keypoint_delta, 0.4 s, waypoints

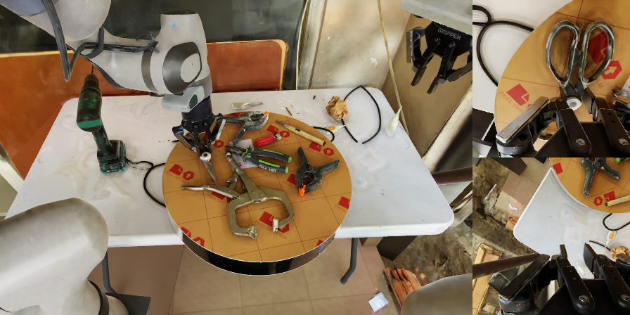R 368 351 504, 0 100 -1, -61 1 79, 31. L -92 591 553, 6 99 -14, 91 0 40, 30. Camera 694, -1 75 66, 100 1 0

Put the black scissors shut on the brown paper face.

R500500500497500503503500496 L504501503472500489527500513
